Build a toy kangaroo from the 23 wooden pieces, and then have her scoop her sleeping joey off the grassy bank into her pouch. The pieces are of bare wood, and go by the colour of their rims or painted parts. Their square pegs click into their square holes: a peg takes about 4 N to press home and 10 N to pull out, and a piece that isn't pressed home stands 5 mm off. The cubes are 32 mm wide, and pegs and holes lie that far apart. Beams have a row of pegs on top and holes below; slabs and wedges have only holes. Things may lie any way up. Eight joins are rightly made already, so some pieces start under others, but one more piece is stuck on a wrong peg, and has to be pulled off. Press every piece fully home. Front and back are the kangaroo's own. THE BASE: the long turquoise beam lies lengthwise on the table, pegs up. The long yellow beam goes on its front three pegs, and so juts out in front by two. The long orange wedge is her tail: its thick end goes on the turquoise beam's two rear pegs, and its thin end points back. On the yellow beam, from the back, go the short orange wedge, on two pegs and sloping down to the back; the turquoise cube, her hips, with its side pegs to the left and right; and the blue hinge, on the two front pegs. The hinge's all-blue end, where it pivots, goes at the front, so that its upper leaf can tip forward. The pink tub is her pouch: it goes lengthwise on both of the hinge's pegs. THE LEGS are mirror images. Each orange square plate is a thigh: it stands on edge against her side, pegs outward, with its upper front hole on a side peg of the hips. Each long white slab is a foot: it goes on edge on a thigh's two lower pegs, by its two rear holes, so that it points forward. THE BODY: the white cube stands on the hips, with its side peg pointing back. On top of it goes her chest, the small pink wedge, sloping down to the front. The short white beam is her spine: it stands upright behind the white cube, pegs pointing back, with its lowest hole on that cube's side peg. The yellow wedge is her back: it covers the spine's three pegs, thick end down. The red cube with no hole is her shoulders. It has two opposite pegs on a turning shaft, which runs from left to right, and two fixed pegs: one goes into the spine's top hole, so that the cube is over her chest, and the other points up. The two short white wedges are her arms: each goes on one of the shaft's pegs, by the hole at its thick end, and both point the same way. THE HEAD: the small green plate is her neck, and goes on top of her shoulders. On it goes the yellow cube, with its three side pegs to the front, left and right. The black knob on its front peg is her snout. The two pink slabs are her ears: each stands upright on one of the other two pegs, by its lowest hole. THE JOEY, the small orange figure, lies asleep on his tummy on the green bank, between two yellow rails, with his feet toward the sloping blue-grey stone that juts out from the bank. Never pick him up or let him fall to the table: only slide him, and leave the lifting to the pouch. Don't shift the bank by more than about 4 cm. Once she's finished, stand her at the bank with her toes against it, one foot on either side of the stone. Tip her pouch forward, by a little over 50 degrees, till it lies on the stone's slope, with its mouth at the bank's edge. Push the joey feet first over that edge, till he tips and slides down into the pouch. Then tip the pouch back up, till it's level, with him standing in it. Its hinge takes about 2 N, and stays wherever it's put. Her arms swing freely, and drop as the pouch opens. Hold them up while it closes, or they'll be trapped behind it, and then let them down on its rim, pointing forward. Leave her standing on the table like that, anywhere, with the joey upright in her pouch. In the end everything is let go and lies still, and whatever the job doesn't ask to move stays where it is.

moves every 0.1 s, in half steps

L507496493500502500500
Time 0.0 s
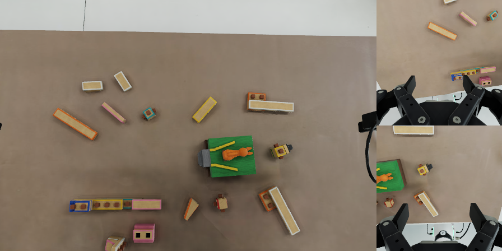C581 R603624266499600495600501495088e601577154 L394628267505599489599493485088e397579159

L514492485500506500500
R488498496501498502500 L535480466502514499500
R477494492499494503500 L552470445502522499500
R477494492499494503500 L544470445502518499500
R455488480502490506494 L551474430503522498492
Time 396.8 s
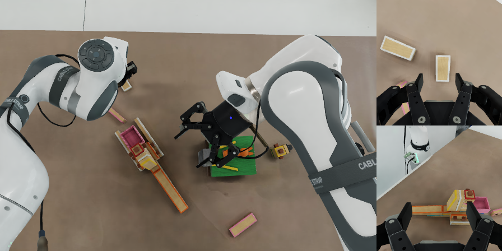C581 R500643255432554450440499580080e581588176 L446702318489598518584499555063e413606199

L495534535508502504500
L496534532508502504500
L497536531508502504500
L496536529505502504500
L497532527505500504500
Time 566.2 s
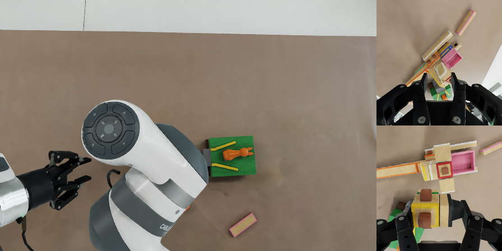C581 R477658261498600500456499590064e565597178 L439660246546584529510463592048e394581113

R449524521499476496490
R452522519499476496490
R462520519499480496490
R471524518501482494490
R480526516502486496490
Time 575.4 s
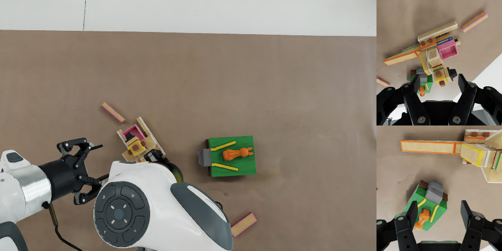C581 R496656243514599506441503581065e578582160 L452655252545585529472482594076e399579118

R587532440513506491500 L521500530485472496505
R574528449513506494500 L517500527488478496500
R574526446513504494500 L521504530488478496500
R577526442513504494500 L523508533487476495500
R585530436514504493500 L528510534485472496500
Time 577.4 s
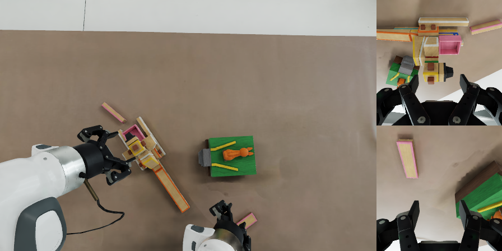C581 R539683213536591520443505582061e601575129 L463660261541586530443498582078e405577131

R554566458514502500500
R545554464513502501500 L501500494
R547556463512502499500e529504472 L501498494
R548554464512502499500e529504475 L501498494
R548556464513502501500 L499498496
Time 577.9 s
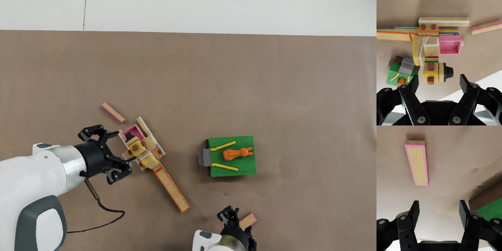C581 R547695207541588523443505582061e602575127 L463661262541586529444499583078e405577132

R543552468511502502500 L499498496
R538546474509502503500 L498498497
R532536480509502503500
R527530483511502505500
R523526487511502505500
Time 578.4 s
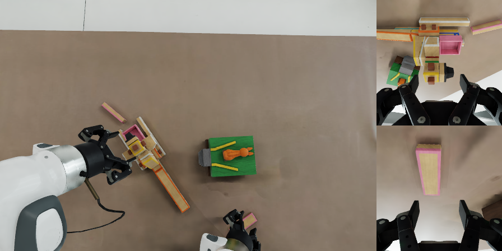C581 R552703204543587525443504582061e602575127 L463661261541586529444499583078e405577132

R520522486509502506500
R518520487508502504500
R515514490508502504500
R513514494508504504500
R514516495506504505500
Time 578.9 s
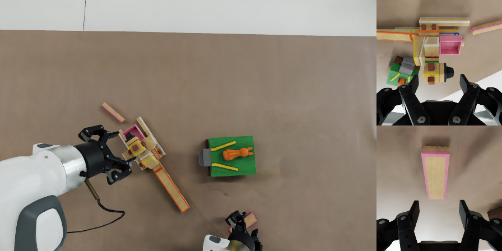C581 R554706202543586526443504582061e602575127 L463661261541586529444499583078e405577132

R512518496506502505500
R510516498506502505500
R509512499506504505500
R507510500506504505500
R507508500505504507500
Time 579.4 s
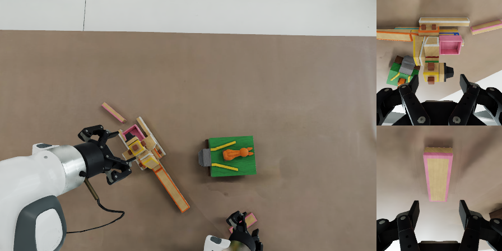C581 R555707202543586527443503582061e602575127 L463660261541586529444499583078e405577131

R507508500505504507500
R507508500503504505500
R507504500505502504500
R506500501
R503498501
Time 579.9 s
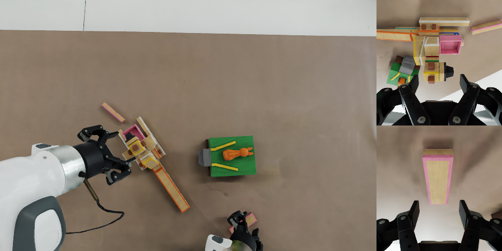C581 R556709202542587527444501583061e602575127 L463660261541586529444499583078e405577131

R502494499
R503492501
R501492502
R503494501
hold
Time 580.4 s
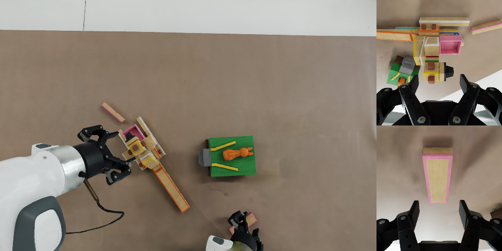C581 R556708202541587528444500583061e602576126 L463660261541586529444499583078e405577131

hold
hold
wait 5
R501506502 L504506502
R504512502 L505512504
R506518505 L510522508
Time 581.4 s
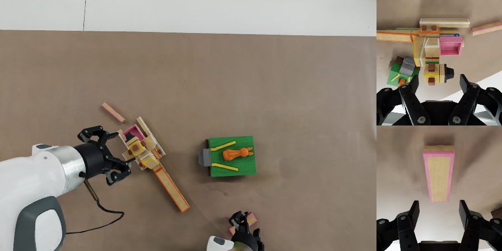C581 R557708202542586529444499583061e603576126 L463661261541587529444500583078e405577131

R506524505 L516530513
R506526505 L521532517
R502524503 L523528518
R498522501 L525530522
R496522501 L524530525
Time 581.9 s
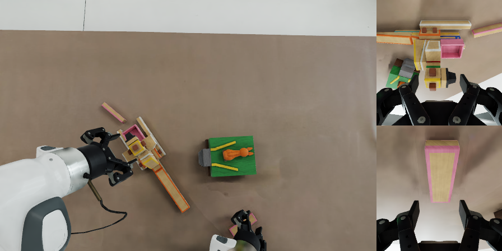C581 R559709203541586529443499582061e602576126 L463664260540587529443499582078e405577132

R494522502 L524530525
R494522502 L527530525
R494522502 L526526523
R494520502 L525524522
R493520500 L525524522
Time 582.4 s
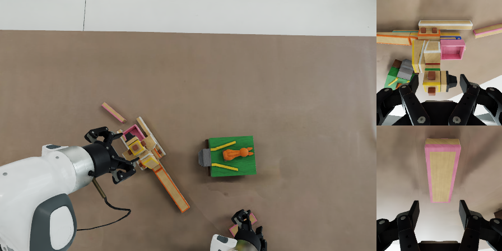C581 R559710203541586530443499582061e602576126 L464667261540587529443499582078e405577134

R493520500 L522520521
R492520498 L522518521
R493518500 L521514520
R494514502 L521512520
R495506503 L521512520
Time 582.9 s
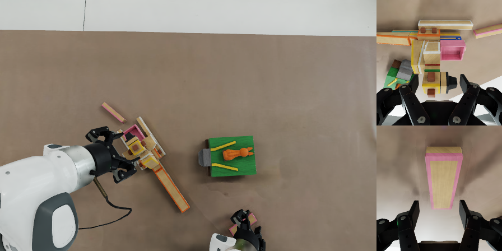C581 R559713203541586528443500583061e600575128 L465668262540587529443499582078e405577135

R493500505 L521512520
R495496506 L520512518
R498494504 L515506514
R501494502 L511500512
R503496501 L506494508
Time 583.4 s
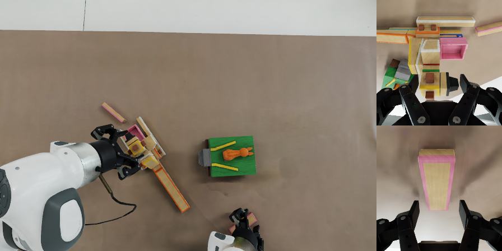C581 R558713203541587528444500583061e599575129 L467670264541586529444499583078e406577138

R503496498 L502494503
R503498498 L500494500
R503498498 L498496497
R503498498 L498498497
R503498498 L497500495
R503498498 L497500495
R503498498 L497500495
L497500495
L497500495
L497500495
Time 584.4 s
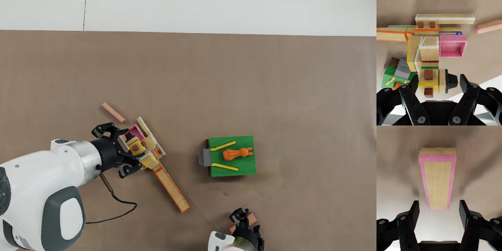C581 R558713203542587528444500583061e599575129 L468669264541586529444499583078e406577139

L497500495
L497500495
L497500495
L497500495
L495500496
R501498497500500500460 L496498498500498500460
R502498499500500500460 L496498498500498500460
R500498500500500500460 L496498498500498500460
R500498500498500501460 L496500498501500502460
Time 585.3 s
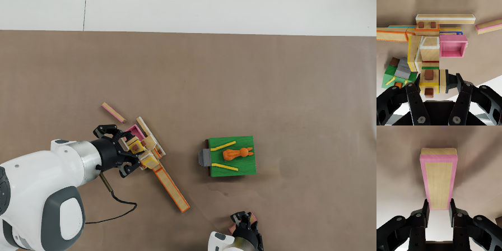C581 R558712203542586528444500583031e600575129 L468669264542586529444499583064e406577139

R500498500498500501469 L496500498501500502460
R500498500498500501470 L496500498501500502460
R500498500498500501470 L496500498
L496500498
hold
hold
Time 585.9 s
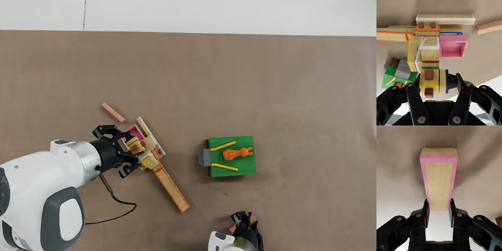C581 R558712203542587528444501583031e600575129 L467669264541586529444499583064e406577139

hold
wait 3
R499500496
R499502496
R499502496
hold
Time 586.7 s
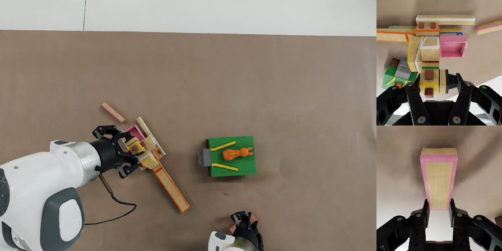C581 R558712203541587528444500583031e600575129 L467669264541586529444499583064e406577138

hold
hold
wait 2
R500492500
R500486500
R495462506499500503490
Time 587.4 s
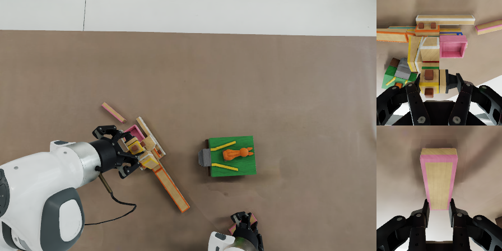C581 R558712203541587527444501583031e601575128 L467669264541586529444499583064e406577138

R491442511498500504490
R475414524494500512490
R460394537489500520490
R444380553485500527490
R436374562480500531490
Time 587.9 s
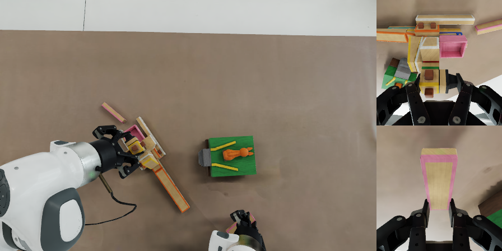C581 R551696207530593521443500582031e609577122 L467669264541586529444499583064e406577138

R432376567477500533490
R429382569474502533490
R425398571472502534490
R422414574472502534490
R422440576471502532490
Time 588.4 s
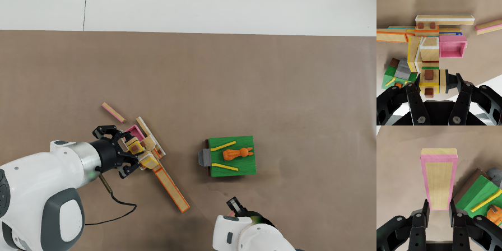C581 R538673217502600506442496581031e613577125 L467669264541586530444498583064e406577138

R421466582471504528490
R435492574475504517490
R434502577474504515490
R431504580472502519490
R440506571474502515490
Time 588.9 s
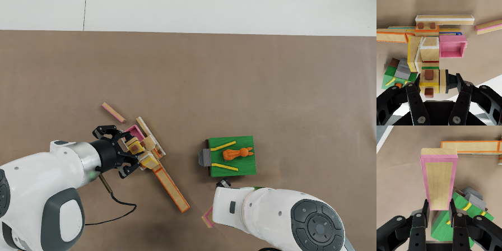C581 R526665225480598491442496581031e608575135 L467669264541586530444498583064e406577138

R440504578475504517490
R435502582474504518490
R443508572477504516490
R442508577475502517490
R437510581474502518490
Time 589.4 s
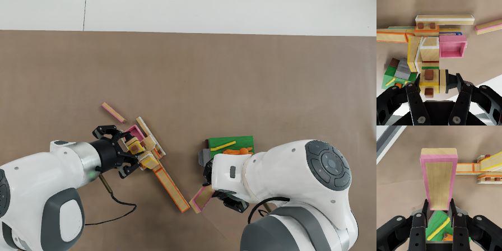C581 R515659234462590479442495581031e600576145 L467669264541586530444498583064e406577138

R445514575476502514490
R442516582476502514490
R437516585474502518490
R447522578476502514490
R447532585476502514490
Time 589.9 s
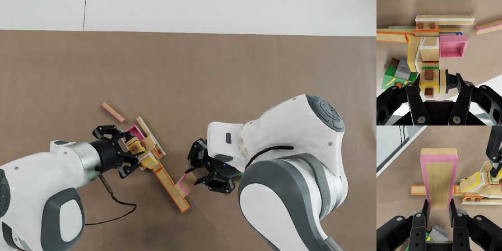C581 R504653242446578468442494581031e591578156 L467669264541586530444498583064e406577138

R442540592474502515490
R446544584475502513490
R442558589476500512490
R439568591476500512490
R433574593475500513490
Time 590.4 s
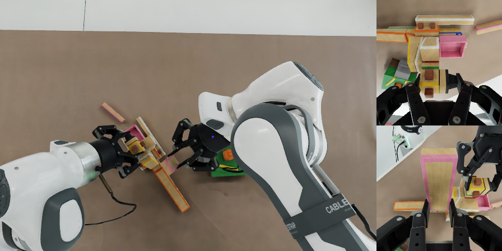C581 R492652252435564460443493582031e581585170 L467669264541586530444498583064e406577138

R436582591474500511490
R442588584477500509490
R450588576477500506490
R463582562481500501490
R473580553483500500490
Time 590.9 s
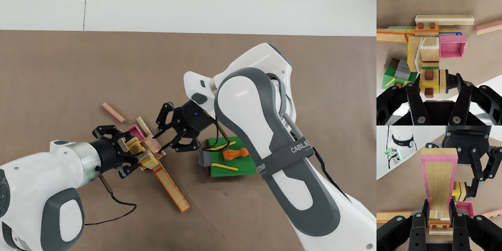C581 R482656262429553454443494582031e574595183 L467669264541586530444498583064e406577138

R481578543484500499490
R486576536484500499490
R491576533485500496490
R496572529487502495490
R499574523488502494490
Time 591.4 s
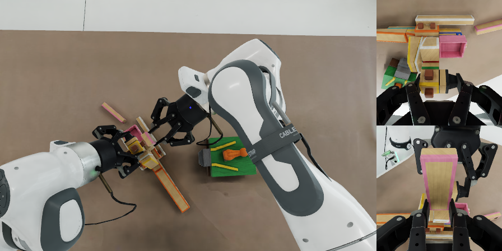C581 R478659265427550453442493581031e572600188 L467669264541586530444498583064e406577138

R498576518488502494490
R501574516487502492490
R499572516487502492490
R497570514487504492490
R499568516490504492490
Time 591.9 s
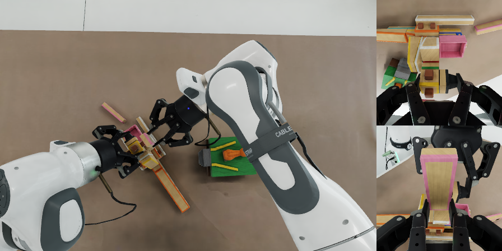C581 R477660264428550452442494581031e572601188 L467669264541586530444498583064e406577138

R499566516490504492490
R500566517490504492490
R501566519489504491490
R501568519489504491490
R502568520489504491490
R502568520489504491490
R504564519490504492490
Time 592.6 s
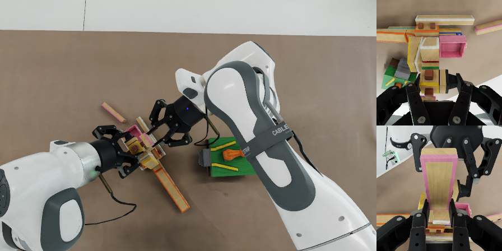C581 R477663265428549451442495581031e571602189 L467669264541586530444499583064e406577138

R501554516490504492490
R500538510493504493490
R498520504497502495490
R499504498
R501494497
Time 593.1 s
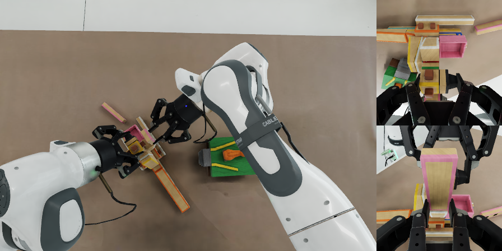C581 R477669267428549451443500582031e570606192 L467669264541586530444499583064e406577138

R504494495
R504498495
R505500494
R505500494
R505500494
R504502492
R502502492502500496490
R498502490
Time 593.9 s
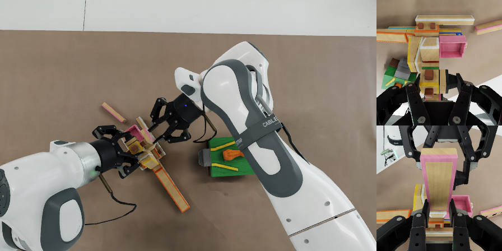C581 R477668267428550451443499582031e570606192 L467669264541586529444499583064e406577138

R495500489
R495500489
R498502490
R499502491
R502504492
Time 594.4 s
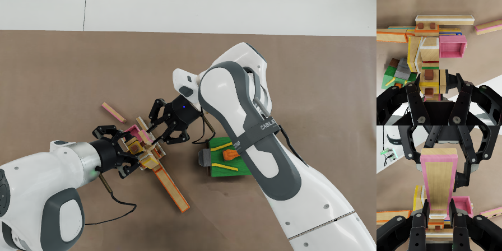C581 R476668266429550451443499582031e570605192 L467669264541586529444499583064e406577138

R500502493
R501500494
hold
hold
hold
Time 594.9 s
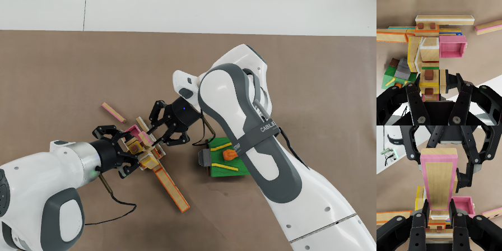C581 R476668265429551451443500582031e570604191 L467669264541586529444499583064e406577138

hold
R498502501
R496502501
R496502501
R494502499
R494502499
R494502499
R493502497
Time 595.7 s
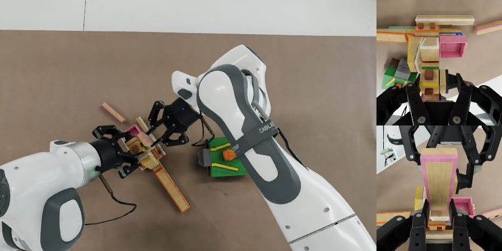C581 R475669265429551451443500582031e570604191 L467669264541586529444499583064e406577138

R491500497
R491500497
R489500495
R492500496
R493500497
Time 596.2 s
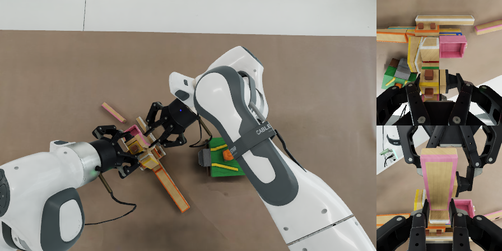C581 R474669264429551451443500582031e569604190 L467669264541586529444499583064e406577138

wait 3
R496500498 L508498504
R491500494 L516496506501500497490
R485500489 L523494508
R480500485498498501490 L530492511
R475500481 L530492511
R470498477 L528492512
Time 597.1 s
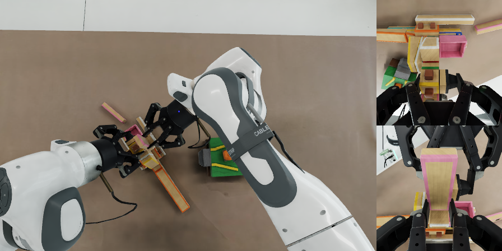C581 R473669264429551451443500582031e569604190 L467669264541587529444498583064e406577139

R468498476 L527492511
R466498472497496502490 L527492511
R466498472493496505490 L528492509
R466498472491496508490 L528492509
R465498473495492506490 L528492509
R465498473495488503490 L528492509
R465498473497490499490 L528492509
R465498473501492497490 L528492509503500493490
R465498473501496497490 L527492511504500495490
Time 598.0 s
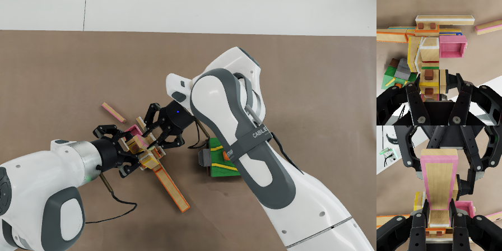C581 R473669264430553451443500582031e569604190 L467669264541587529444499583064e406577139

R466498472499502498490 L527492511504500495490
R466498472495502503490 L528492509504500495490
R466498472492504510490 L528492509
R466498472491498511490 L528492509
R465498473490494514490 L527492511504500495490
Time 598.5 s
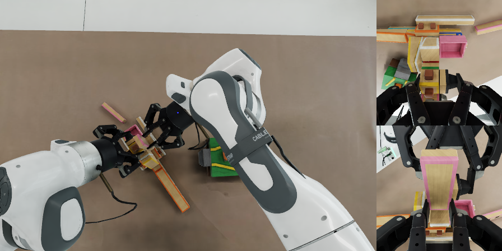C581 R473669264430554453444500583031e569603189 L467669264541587529444499583064e406577139

R471498479491494511490 L523492508
R479498483491494511490 L516494506
R484498487492496510490 L513496505502500496490
R484498487492496510490 L513496505
R489498491494496509490 L509496503
R494498495494496509490 L506498501
R497498499495496506490 L503498501501500497490
R502498503496498505490 L499500498
R502498503496498505490
R502498503496498505490
R502498503496498505490
R502498503496498505490
R502498503496498505490
R502498503496498505490
R502498503496498505490
R502498503498496504490
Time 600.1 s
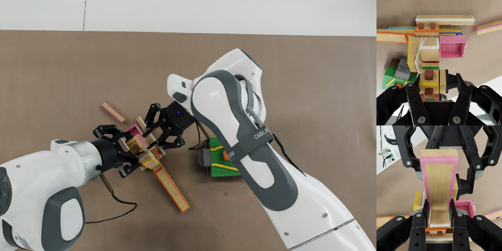C581 R473669264429552452445500583031e570603189 L467669264541587529444499583064e406577139

hold
R505498504 L493502497502500499490
R507500507499498503490 L489502495500500500490
R511500509 L488502494
R515500511501502502490 L487502495
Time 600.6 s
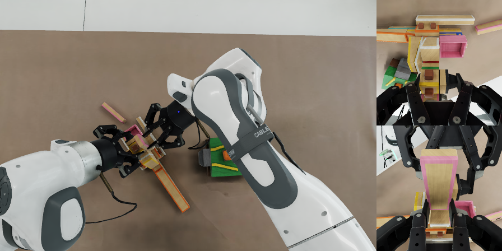C581 R473669264429552452444501583031e570603190 L467669264541587529444499583064e406577139

R515500511 L487502495
R515500511 L487502495
R515500511 L488502494
R515500511 L488502494
R515500511 L488502494
R515500511 L488502494
R515500511 L488502494
R515500511 L488502494
R507502507 L498498497
R501502504500500500490 L507492500
R501502504 L507492500500500500516
R501502504 L507492500500500500516
R501502504 L507492500500500500516
R498502504 L507492500500500500511
